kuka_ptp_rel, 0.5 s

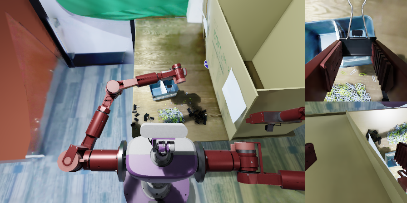R joints 109 22 -45 -115 136 114 -135, 186 -472 443, 31 5 -95, -2 100 5, 92. L joints -14 110 13 -52 -88 76 -82, 612 -95 213, 41 -1 -91, 12 -99 7, 31. Camera -181 38 1262, 50 0 -87, 0 -100 0

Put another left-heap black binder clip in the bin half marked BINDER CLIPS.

L: PTP_REL {A1 16.02, A2 3.79, A3 5.33, A4 13.22, A5 1.42, A6 -10.12, A7 8.26}
L: GRIP(17.1)
